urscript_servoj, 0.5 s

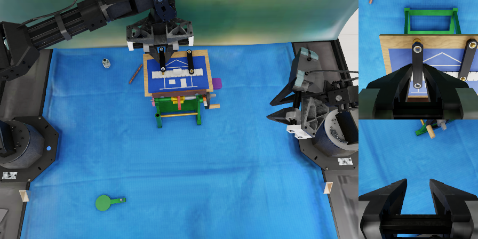R joints 8 -46 49 -18 56 34, 20 -231 226, 20 54 -82, 94 -35 0, 31. L joints 24 23 -28 -1 94 -70, 182 33 220, -1 -1 -100, 6 -100 1, 14. Camera -207 3 771, 36 -1 -93, -3 -100 0
servoj([0.1398, -0.8019, 0.8577, -0.3104, 0.9780, 0.5919]) # right
rq_move(136) # right
servoj([0.4170, 0.4050, -0.4837, -0.0252, 1.6438, -1.2178]) # left
rq_move(203) # left

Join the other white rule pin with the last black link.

rq_move(132) # right
servoj([0.4119, 0.4281, -0.4781, -0.0226, 1.6512, -1.2250]) # left
rq_move(255) # left
